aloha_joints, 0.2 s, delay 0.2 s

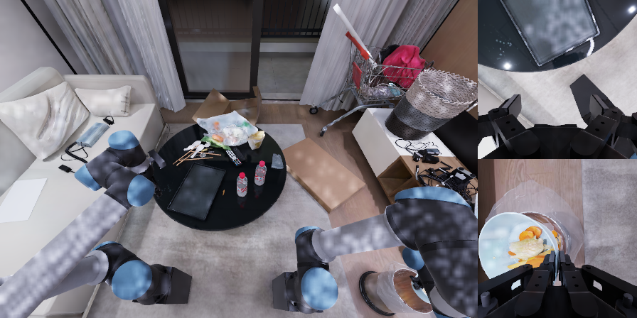R joints -275 -66 122 -151 -103 87, 38 -847 19, -23 -6 -97, 3 100 -7, 4. L joints -205 -116 116 -88 -90 18, 325 328 309, -4 1 -100, -68 -73 2, 85. Camera -49 -62 1000, 62 3 -78, 4 -100 -1
[-3.574, -2.017, 2.027, -1.536, -1.576, 0.318, 1.00, -4.793, -1.146, 2.133, -2.641, -1.797, 1.523, 0.05]

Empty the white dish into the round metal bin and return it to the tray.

[-3.574, -2.017, 2.027, -1.536, -1.576, 0.318, 1.00, -4.748, -1.095, 2.065, -2.549, -2.000, 1.387, 0.00]
